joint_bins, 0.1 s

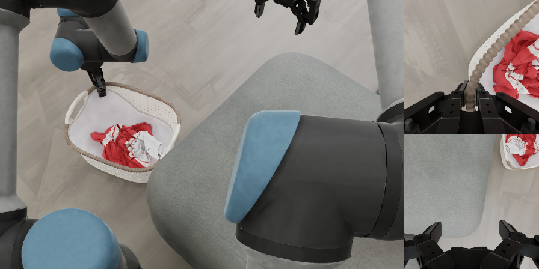R joints -145 -34 39 -94 -90 206, 607 346 515, -1 0 -100, -17 99 0, 84. L joints -138 -30 94 -146 -94 65, 362 739 150, -6 -16 -99, -37 -91 17, 9. Camera -5 10 1195, 38 34 -86, 68 -74 1

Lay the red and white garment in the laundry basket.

128 128 128 128 128 128 254 128 130 127 127 128 128 1
